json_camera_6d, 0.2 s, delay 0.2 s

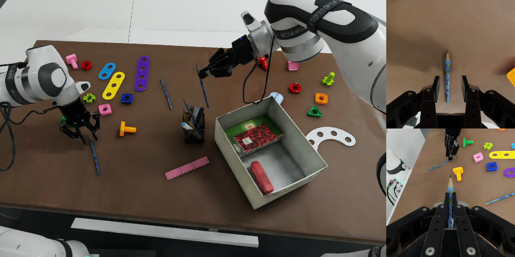R 30 -166 773, -84 42 34, -4 -69 72, 6. L -377 40 932, 21 80 56, 91 -36 18, 38. Camera 847, -2 -51 -86
{"right": {"position": [0.030, -0.166, 0.773], "rotation": [-0.538, -0.595, -0.597, -0.043, -0.688, 0.724], "gripper": 0.006}, "left": {"position": [-0.377, 0.040, 0.932], "rotation": [-0.351, -0.478, 0.805, 0.913, -0.364, 0.182], "gripper": 0.038}}

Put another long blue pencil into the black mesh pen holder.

{"right": {"position": [0.022, -0.152, 0.730], "rotation": [-0.444, -0.509, -0.738, -0.203, -0.745, 0.636], "gripper": 0.000}, "left": {"position": [-0.385, 0.044, 0.943], "rotation": [-0.341, -0.495, 0.799, 0.922, -0.340, 0.184], "gripper": 0.038}}
